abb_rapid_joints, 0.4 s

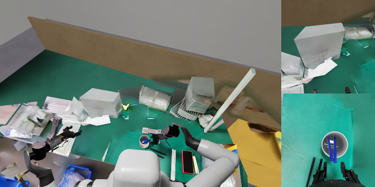R joints 71 56 -88 -113 37 45 36, 371 -90 122, 13 42 -90, 99 -10 9, 33. L joints 22 41 -56 -118 -11 59 -72, 358 429 283, 75 -32 -58, -37 -93 3, 71. Camera -59 -8 1217, 62 1 -78, 3 -100 1
T_ROB_R: MoveAbsJ [70.9,56.0,-87.9,-113.0,36.7,45.4,36.2], vmax, fine, tool0;
T_ROB_R: g_MoveTo 33.3;
T_ROB_L: MoveAbsJ [22.2,40.6,-55.8,-118.3,-11.4,58.7,-71.6], vmax, fine, tool0;
T_ROB_L: g_MoveTo 70.6;

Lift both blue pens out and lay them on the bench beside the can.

T_ROB_R: MoveAbsJ [68.8,53.3,-88.8,-110.5,36.2,44.4,34.0], vmax, fine, tool0;
T_ROB_R: g_MoveTo 33.0;
